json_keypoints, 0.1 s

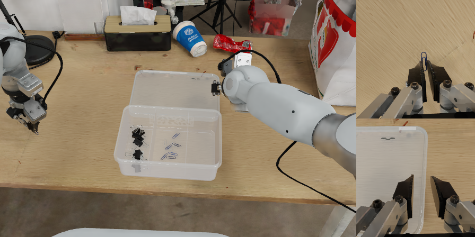R 826 -126 59, 66 10 -74, 5 -99 -9, 24. L 660 397 50, 6 7 -100, -78 63 0, 6. Camera 8 -15 865, 66 1 -75, 4 -100 1
{"right": {"points": [746.9, -137.8, 148.7, 825.2, -104.0, 61.5, 827.3, -147.5, 57.5]}, "left": {"points": [652.9, 388.5, 169.9, 649.7, 404.7, 50.4, 669.7, 388.6, 50.4]}}

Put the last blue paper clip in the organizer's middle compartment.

{"right": {"points": [746.9, -137.6, 148.9, 825.1, -103.3, 61.7, 827.2, -148.1, 57.6]}, "left": {"points": [652.3, 386.4, 171.0, 651.6, 400.2, 51.4, 667.2, 387.7, 51.5]}}
